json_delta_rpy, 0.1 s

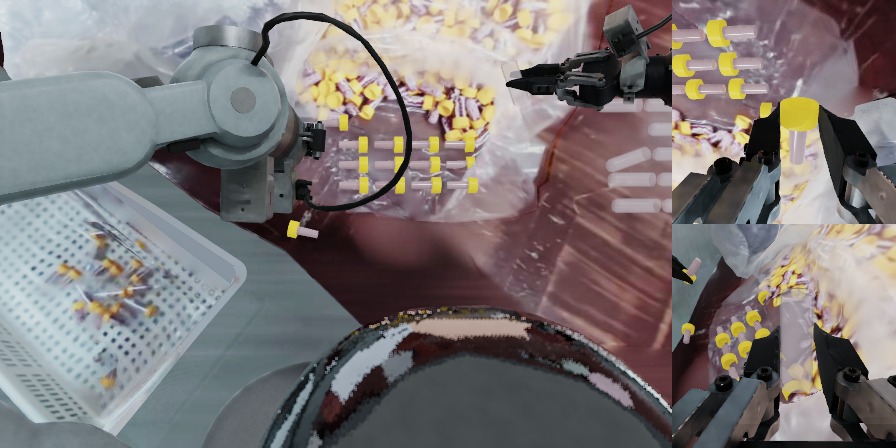R 506 -196 578, 22 88 -41, 81 -40 -42, 20. L 419 79 552, 32 -16 -93, 12 98 -13, 22. Camera 109 39 1233, 29 0 -96, 0 -100 0

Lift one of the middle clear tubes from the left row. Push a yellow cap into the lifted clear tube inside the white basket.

{"right": {"position": {"x": 1.4, "y": 11.6, "z": 3.9}, "rotation": {"roll": 3.0, "pitch": 0.7, "yaw": -2.4}, "grip": 0.00}, "left": {"position": {"x": 1.7, "y": -6.0, "z": 1.2}, "rotation": {"roll": -0.5, "pitch": -0.9, "yaw": -1.8}, "grip": 0.00}}
